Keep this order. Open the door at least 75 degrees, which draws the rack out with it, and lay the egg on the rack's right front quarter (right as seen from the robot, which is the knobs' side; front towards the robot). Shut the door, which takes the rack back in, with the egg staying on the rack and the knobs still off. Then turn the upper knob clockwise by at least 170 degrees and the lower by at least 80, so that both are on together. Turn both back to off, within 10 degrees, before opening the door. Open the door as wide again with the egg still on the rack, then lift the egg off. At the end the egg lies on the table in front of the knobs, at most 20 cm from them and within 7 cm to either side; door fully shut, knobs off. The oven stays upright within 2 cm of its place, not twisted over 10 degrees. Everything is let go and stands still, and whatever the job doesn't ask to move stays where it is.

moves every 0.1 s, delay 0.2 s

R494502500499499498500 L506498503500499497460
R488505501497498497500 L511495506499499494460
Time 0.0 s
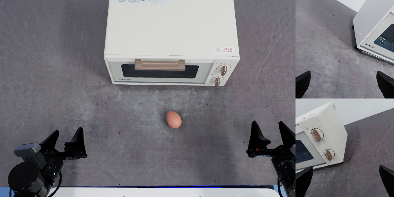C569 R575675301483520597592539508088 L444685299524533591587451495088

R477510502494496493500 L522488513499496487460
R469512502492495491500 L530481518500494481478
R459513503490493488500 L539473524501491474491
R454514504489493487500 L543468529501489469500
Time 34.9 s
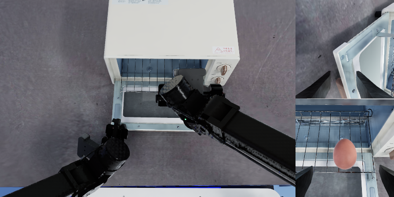C569 R525679328501573569600500498087 L480701303521565573519424562035

R499500502 L497499501
R499500502 L497499501
L498499500
L498499500
L497499501
L497499501
L498499500
R500505505500500500493 L498499500
R500512510500500500493 L498499500
R500517514500500500486 L498499500
R500519515500500499486 L497499501
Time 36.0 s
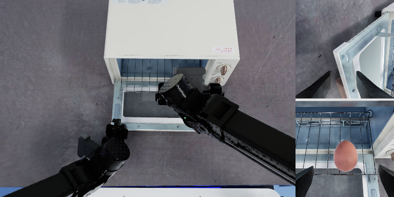C569 R524679330501572569600501497084 L480701303521565573519424562035

R500518514500499499486 L497499501
R500516512500499499492 L498499500
R500511509 L498499500
R500509507 L497499501
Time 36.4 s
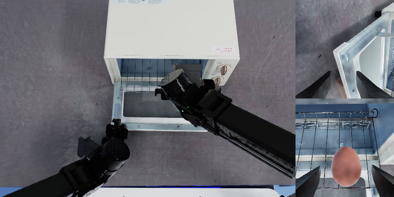C569 R524686335502572569600501496066 L480701303521565573519424562035

R501505503499499499493 L497499501
R501503501499499499493 L498499500
R500501499500499499486 L498499500
R500501499500499499486 L498499500
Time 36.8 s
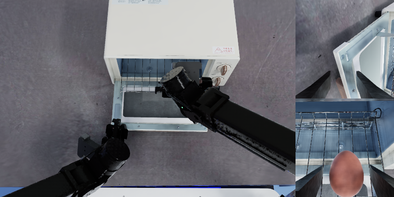C569 R525688338502573569600501496061 L480701303521565573519424562035

R500501499500499499486 L498499500
R500501499500499499486 L497499501
R500501499500499499486 L497499501
R500501499500500499486 L498499500
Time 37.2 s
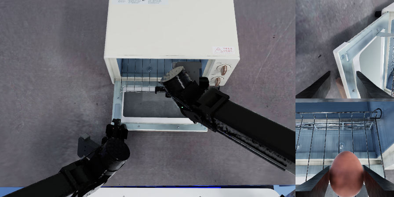C569 R525688338501572569600501497042 L480701303521565573519424562035

R500501499499500499493 L498499500
R501501499499500499493 L497499501
R499495496500500500493 L497499501
R498488494 L498499500
